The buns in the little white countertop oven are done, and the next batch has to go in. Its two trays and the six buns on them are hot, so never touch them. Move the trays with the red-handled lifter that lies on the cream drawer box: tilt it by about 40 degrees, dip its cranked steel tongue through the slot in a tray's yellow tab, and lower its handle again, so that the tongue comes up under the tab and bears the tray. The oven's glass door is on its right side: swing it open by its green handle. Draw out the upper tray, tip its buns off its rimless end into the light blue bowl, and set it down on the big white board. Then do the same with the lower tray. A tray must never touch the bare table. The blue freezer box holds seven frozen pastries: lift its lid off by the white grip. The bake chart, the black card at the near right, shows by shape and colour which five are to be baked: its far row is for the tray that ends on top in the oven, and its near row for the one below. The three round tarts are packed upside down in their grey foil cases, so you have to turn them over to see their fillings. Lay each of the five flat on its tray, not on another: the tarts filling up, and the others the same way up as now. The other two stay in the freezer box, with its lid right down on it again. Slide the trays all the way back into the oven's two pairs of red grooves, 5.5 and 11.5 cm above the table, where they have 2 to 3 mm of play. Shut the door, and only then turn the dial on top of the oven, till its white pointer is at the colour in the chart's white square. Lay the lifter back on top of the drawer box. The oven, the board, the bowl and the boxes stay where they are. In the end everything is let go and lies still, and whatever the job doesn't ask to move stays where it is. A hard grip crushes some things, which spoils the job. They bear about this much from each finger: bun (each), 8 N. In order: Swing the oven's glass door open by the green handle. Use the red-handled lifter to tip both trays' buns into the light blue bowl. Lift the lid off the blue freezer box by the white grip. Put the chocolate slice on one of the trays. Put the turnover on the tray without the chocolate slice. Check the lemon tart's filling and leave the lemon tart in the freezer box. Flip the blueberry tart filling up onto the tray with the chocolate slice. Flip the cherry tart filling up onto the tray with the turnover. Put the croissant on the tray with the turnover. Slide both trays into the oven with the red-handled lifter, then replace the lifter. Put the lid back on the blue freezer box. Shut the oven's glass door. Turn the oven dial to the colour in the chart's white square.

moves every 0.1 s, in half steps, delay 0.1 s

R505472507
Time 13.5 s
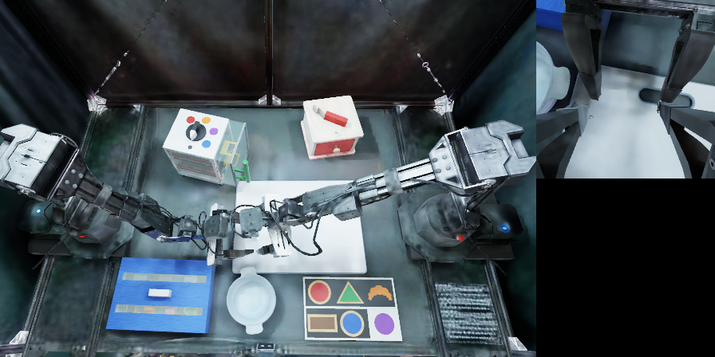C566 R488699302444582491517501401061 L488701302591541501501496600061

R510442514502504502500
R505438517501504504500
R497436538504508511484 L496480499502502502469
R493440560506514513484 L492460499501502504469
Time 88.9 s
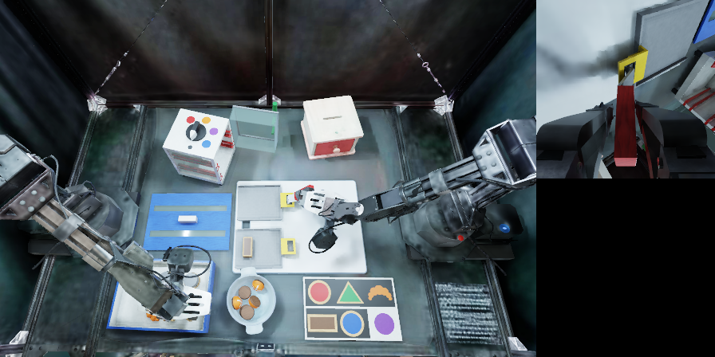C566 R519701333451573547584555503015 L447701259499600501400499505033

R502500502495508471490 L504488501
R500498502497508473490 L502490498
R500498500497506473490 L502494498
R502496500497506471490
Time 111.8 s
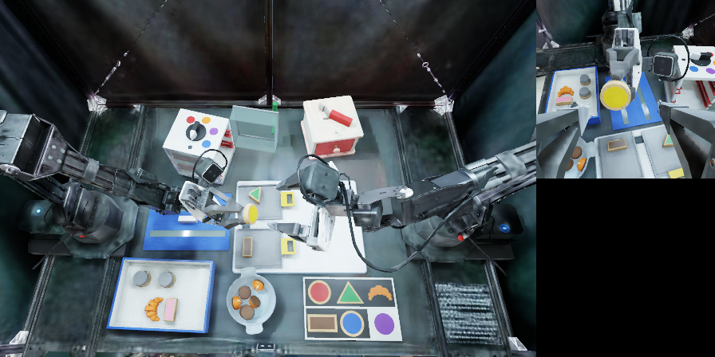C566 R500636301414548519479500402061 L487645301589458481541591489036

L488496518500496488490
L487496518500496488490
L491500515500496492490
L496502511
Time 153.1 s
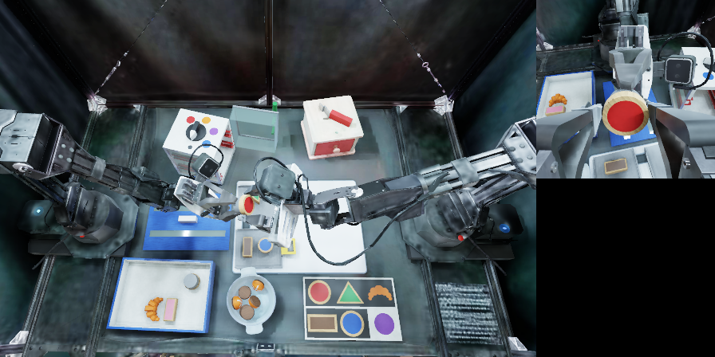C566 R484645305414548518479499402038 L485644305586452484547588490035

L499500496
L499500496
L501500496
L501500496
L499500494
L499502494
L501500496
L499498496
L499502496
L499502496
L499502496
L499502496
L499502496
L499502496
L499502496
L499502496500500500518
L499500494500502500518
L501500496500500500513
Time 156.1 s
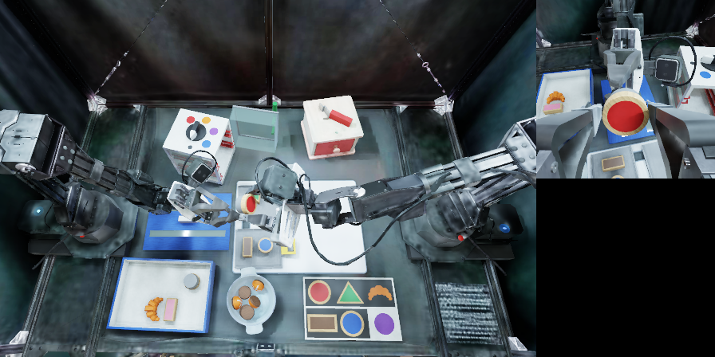C566 R488644305415549520479502402037 L482653302590462481536592488037

R507508526523500476490 L531542433495518538500
R484526540526500470490 L529536434495516538500
R475532546526500470490 L527534434495516538500
R475534546522498468490 L520534435495514538500
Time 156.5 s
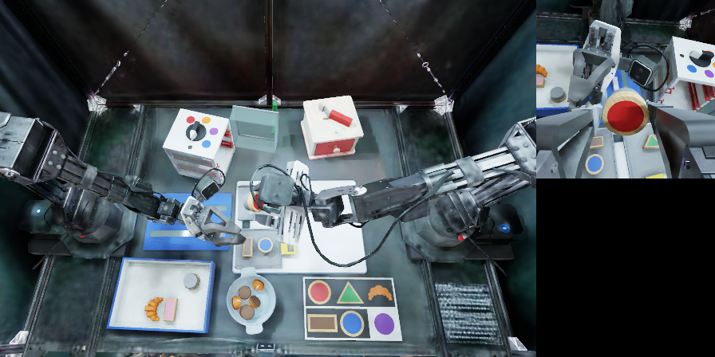C566 R488649310425560527484522404037 L486663290595485472510598483037

R477532545520496467490 L514538435495514538500
R478534541518492467490 L506536434495512538500
R481536539516492466490 L502536435497512540500
R481536535514488466490 L494534434497510540500
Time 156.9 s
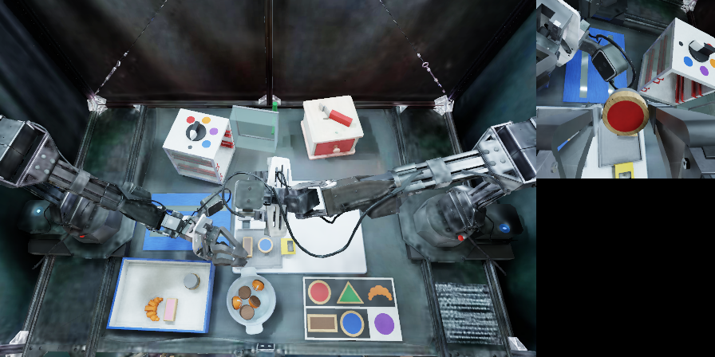C566 R485658316438572532497538408037 L486672279593510464483597481037

R486536534512486466490 L487534437499510540500
R486536530508486467490 L479532437499508538500
R489536528506484467490 L475532440501508539500
R489536524504482466490 L468532441501508539500
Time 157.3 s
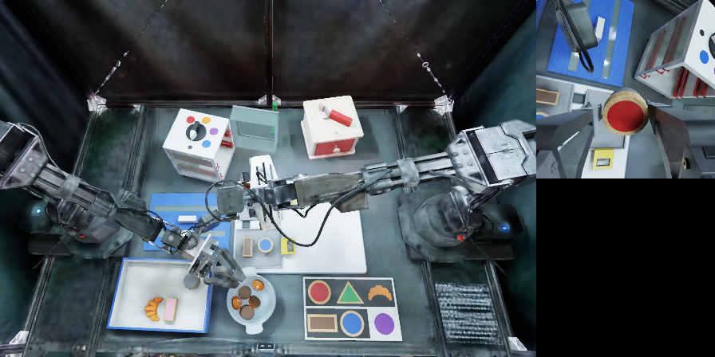C566 R483667321453582532518544412037 L481681269585534460457589484037

R490534522502480468490 L464532444503506539500
R492536521500478469490 L457530449503506539500
R494536521500478469490 L451526448502504541500
R494532519497478471490 L443524455507504540500
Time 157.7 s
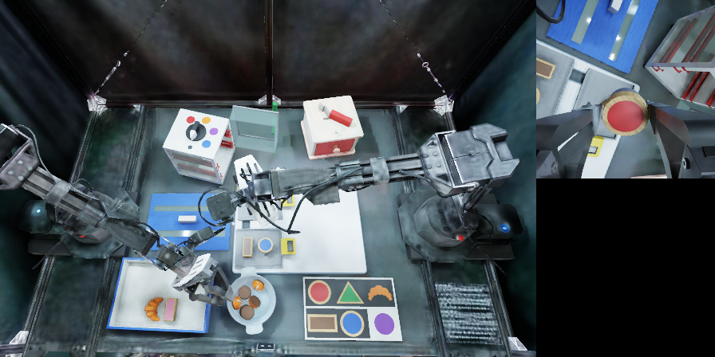C566 R483676325468591527541539418037 L472689260571557459434574488037

R493530515495476473490 L439524456509504538500
R494514509495484485490 L463508471506502523500
R494512509492484486490 L460508474506500523500
R495514507491478484490 L450510474507500528500
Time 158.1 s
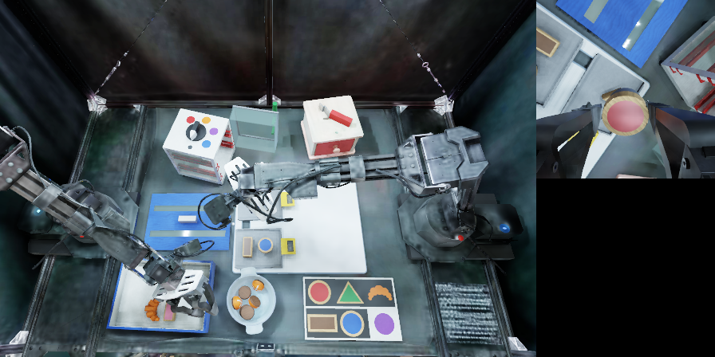C566 R482683326479595522558530424037 L462694256558572461420560493037

R495510507492484486490 L460506476506502521500
R496512509490484486490 L451504477508502524500
R495514507488478486490 L444504482509498528500
R497510506490482490490 L455502481508500522500
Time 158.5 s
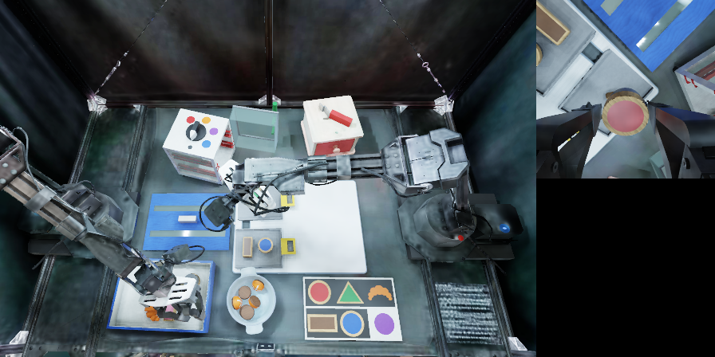C566 R482689327488598515572518433037 L452698253543583466411545497037

R497510506490482490490 L448502484510500522500
R497512506486476487490 L439502489513498527500
R497508504488480490490 L447500490512500523500
R497510506489484492490 L445496492512500521500
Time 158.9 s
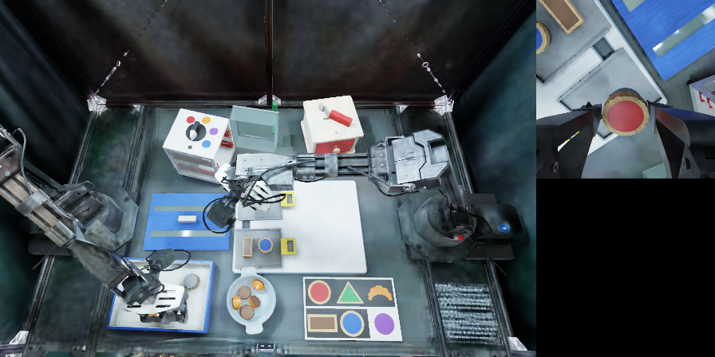C566 R483694328496600507582507443037 L441700252529592473405531502037

R495516503487482494490 L438496496516498523500
R496512501489484496490 L446494496514498521500
R495520503492492499490 L443492498515500519500
R494526501 L447492502517498519500
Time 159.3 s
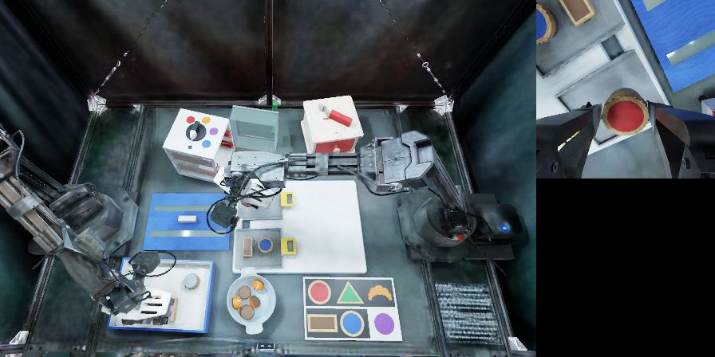C566 R483699328501600502587500451037 L430701253517597483402518504037

R494530499 L444492504517498519500
R498518502 L468490498510498512500
R502504500 L474490499508498510500
R504496501 L476490500509498508500
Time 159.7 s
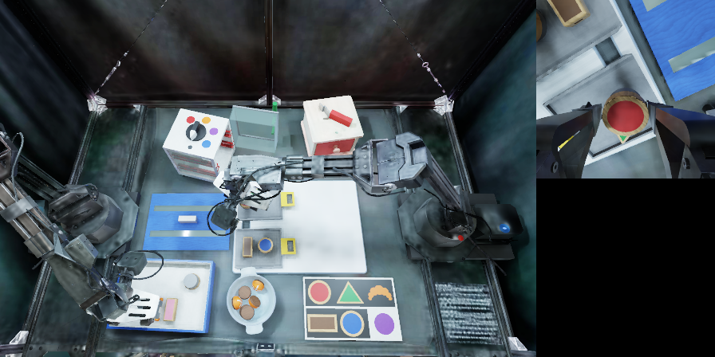C566 R482704328500600502587501451037 L422701254508599491400508505037

R502494498 L475490501509498508500
R502492500 L480490500507498505500
R502492500 L484490499505498505500
R502490500 L487490495505498505500
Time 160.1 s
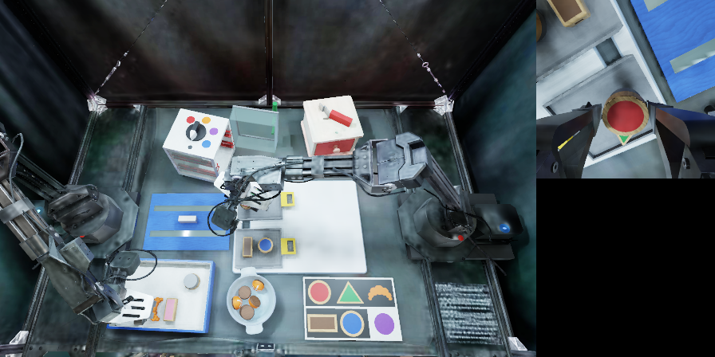C566 R482704328500600501587501451037 L418701256503600497400503506037

R501490504 L489490496505498505500
R500492500 L488490498505496505500
R498490500 L489492496
R498490500 L493494497
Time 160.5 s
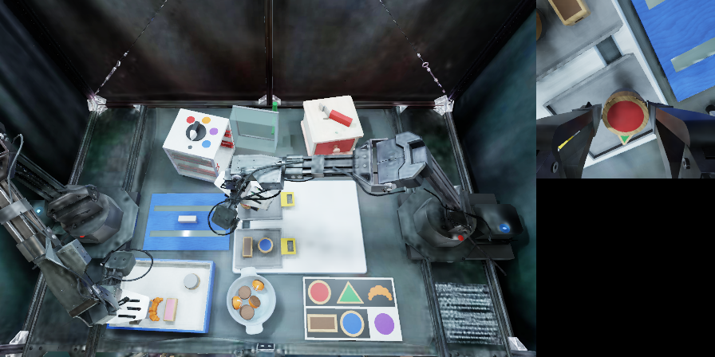C566 R483705328500600501587500451037 L415700256500600500400500506037

R498490500 L499494494
R498492500 L503494496
R498494500 L501496496
R498496498 L501494496
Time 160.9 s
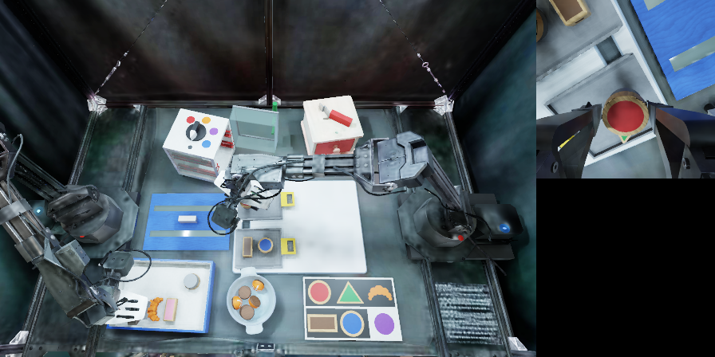C566 R482704328500600501587501451037 L415700256500600500400500506037

L503494496
L503496496
L503496494
L501496496
